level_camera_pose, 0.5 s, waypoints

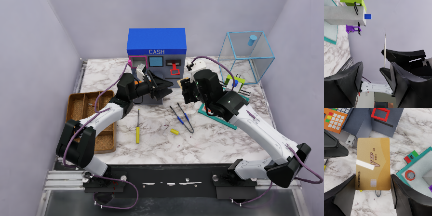R 106 672 468, -33 50 80, 92 -3 39, 54. L 18 693 499, 89 6 45, 6 -100 1, 45. Camera 979, -1 87 49, 100 1 0
R526668367467550580592497539054 L504673375589506545506400501045

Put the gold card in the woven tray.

R526668367467551580592497539049 L506670374592500540500400501045
